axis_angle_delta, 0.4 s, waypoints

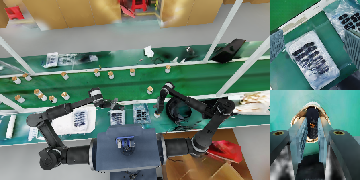R 379 -270 90, 0 0 -100, 100 -3 0, 13. L 384 67 277, 37 -24 -90, -56 -83 -1, 71. Camera -137 -40 1398, 50 -3 -87, -8 -100 -1

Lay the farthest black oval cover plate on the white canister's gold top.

right position: -0.1 0.0 0.0; rotation: -0.40 0.92 0.02 0.1; gripper: 2.6
left position: 0.0 -0.5 0.0; rotation: -0.86 -0.04 -0.51 0.4; gripper: 7.2
